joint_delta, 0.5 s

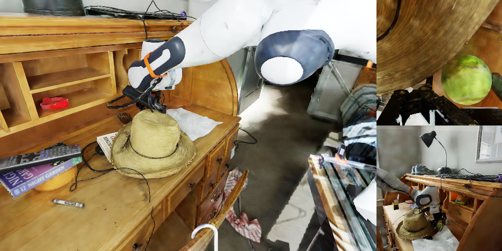R joints 9 68 -41 -66 42 134 69, 764 -243 29, 15 -15 -98, 96 -19 18, 72. Camera 385 461 439, 24 -84 -48, -95 -31 6

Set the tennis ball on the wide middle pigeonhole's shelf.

R500500501500500506498499
